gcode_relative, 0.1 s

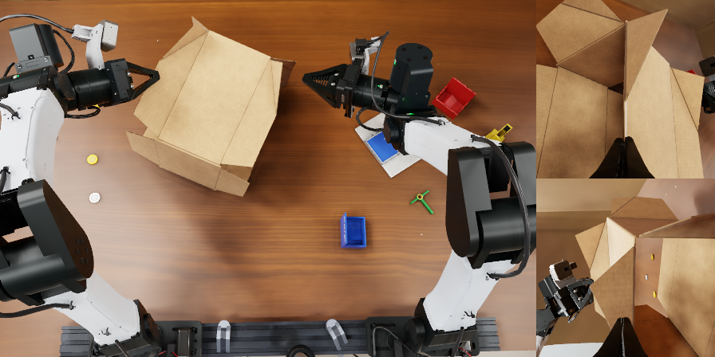R 454 -55 172, 36 92 -17, -7 -16 -98, 0. L 445 226 203, 45 -75 -49, -28 -64 72, 3. Camera 32 32 908, 30 -1 -95, -2 -100 0

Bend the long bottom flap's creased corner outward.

T2 G91 G1 X-0.3 Y0.3 Z-2.2 A-0.1 B0.2 C0.3 S0.0
